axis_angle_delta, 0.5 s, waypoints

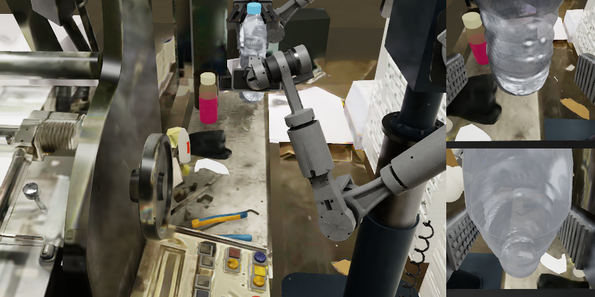R 370 1 330, -4 81 -59, 100 4 -1, 56. L 367 34 237, 2 -88 -47, -100 -3 0, 81. Camera 381 1021 699, 5 -84 -55, -100 -6 0

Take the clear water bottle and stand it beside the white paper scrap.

right position: 0.0 0.0 0.0; gripper: 4.6
left position: 0.1 -3.1 2.0; rotation: 0.98 -0.19 -0.11 0.2
